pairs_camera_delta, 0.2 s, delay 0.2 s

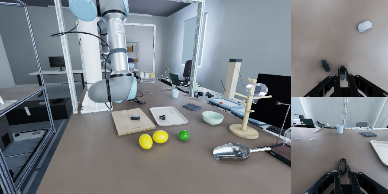R -46 52 1307, 73 43 53, 45 28 -85, 30. L -175 -84 1702, 0 95 30, 68 22 -70, 21. Camera 464, 0 -95 -31

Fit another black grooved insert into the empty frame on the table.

R: position x=+0 y=+0 z=+0 grip=-29 | L: position x=+3 y=-21 z=-10 rotation rx=+0.0 ry=+0.0 rz=-0.1 grip=-21
